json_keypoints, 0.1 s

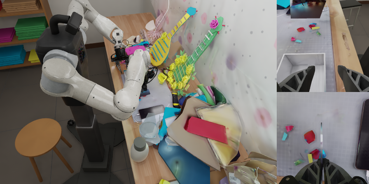R 350 53 85, 6 7 -100, 26 -96 -5, 2. L 247 269 70, 13 -78 -61, -99 -17 1, 37. Camera 288 -803 945, 4 70 -71, 100 -6 0
{"right": {"points": [343.1, 44.5, 204.6, 347.4, 63.4, 85.7, 353.1, 42.5, 84.6]}, "left": {"points": [231.4, 362.8, 143.6, 219.0, 264.5, 70.2, 274.8, 274.0, 69.9]}}

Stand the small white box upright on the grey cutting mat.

{"right": {"points": [342.6, 53.0, 196.6, 345.6, 52.7, 76.2, 353.1, 34.2, 78.1]}, "left": {"points": [231.4, 363.0, 143.5, 219.6, 264.8, 70.2, 274.4, 274.2, 69.9]}}
